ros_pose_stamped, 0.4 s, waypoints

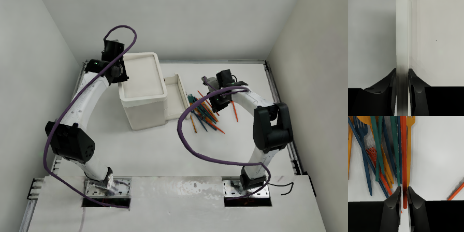R 369 -195 77, 34 22 -92, 54 -84 -1, 7. L 415 254 262, 69 18 -70, 25 -97 0, 15. Camera -175 12 950, 50 0 -87, 1 -100 0
right_pose: {position: {x: 0.3689, y: -0.1946, z: 0.0772}, orientation: {x: -0.939, y: -0.275, z: -0.197, w: 0.061}}
right_gripper: {position: 0.0066}
left_pose: {position: {x: 0.4146, y: 0.2541, z: 0.2622}, orientation: {x: -0.916, y: -0.114, z: -0.381, w: 0.049}}
left_gripper: {position: 0.0153}

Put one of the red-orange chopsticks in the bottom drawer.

right_pose: {position: {x: 0.3651, y: -0.1956, z: 0.0964}, orientation: {x: -0.938, y: -0.274, z: -0.203, w: 0.061}}
right_gripper: {position: 0.0000}
left_pose: {position: {x: 0.4155, y: 0.2552, z: 0.2563}, orientation: {x: -0.918, y: -0.114, z: -0.377, w: 0.047}}
left_gripper: {position: 0.0000}
